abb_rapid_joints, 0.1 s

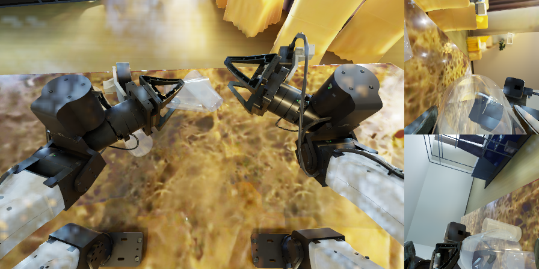R joints 5 73 29 43 -51 71, 327 -70 243, 56 83 -2, 25 -19 -95, 98. L joints -17 63 27 22 31 -76, 305 48 211, 65 -73 -21, 5 -23 97, 59. Camera 68 -8 544, 40 0 -92, 1 -100 1
T_ROB_R: MoveAbsJ [5.0,73.1,28.6,43.3,-51.4,70.8], vmax, fine, tool0;
T_ROB_R: g_MoveTo 97.6;
T_ROB_L: MoveAbsJ [-16.6,63.1,27.0,21.7,31.1,-76.2], vmax, fine, tool0;
T_ROB_L: g_MoveTo 59.0;

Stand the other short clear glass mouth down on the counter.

T_ROB_R: MoveAbsJ [5.8,73.3,25.7,35.9,-45.8,53.7], vmax, fine, tool0;
T_ROB_R: g_MoveTo 97.4;
T_ROB_L: MoveAbsJ [-21.7,57.9,27.9,6.1,16.4,-64.7], vmax, fine, tool0;
T_ROB_L: g_MoveTo 52.0;
